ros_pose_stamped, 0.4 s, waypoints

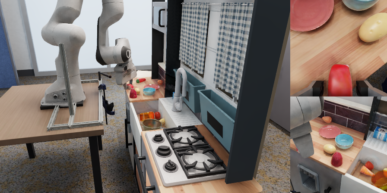R 319 130 18, 9 -8 -99, -58 -82 1, 46. Camera 166 -1171 494, 18 90 -39, 98 -20 -1
pose: {position: {x: 0.3194, y: 0.1299, z: 0.0175}, orientation: {x: 0.952, y: -0.301, z: 0.056, w: 0.024}}
gripper: {position: 0.0457}

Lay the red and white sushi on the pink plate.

pose: {position: {x: 0.3190, y: 0.1305, z: 0.0202}, orientation: {x: 0.951, y: -0.303, z: 0.057, w: 0.021}}
gripper: {position: 0.0381}
